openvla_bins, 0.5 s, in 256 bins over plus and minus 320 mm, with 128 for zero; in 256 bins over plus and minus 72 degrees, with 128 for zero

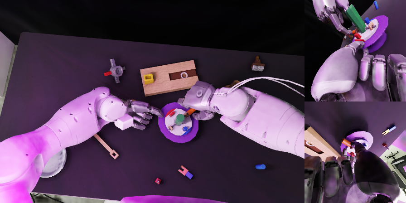R 131 30 888, 0 29 96, 64 73 -22, 24, tips -46 -78 198, -42 -110 198, -24 -78 97, -4 -79 90, 16 -86 80. L 38 47 922, 97 26 -4, -4 30 95, 1, tips -37 94 188, -38 103 188, -24 82 99, -5 83 92, 16 87 82. Camera 953, 0 -26 -97

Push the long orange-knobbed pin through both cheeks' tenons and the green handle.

128 125 119 128 128 128 71 128 128 128 128 128 128 128 128 128 128 128 128 128 128 128 128 128 128 128 128 128 0 128 128 128 128 128 128 128 128 128 128 128 128 128 128 128
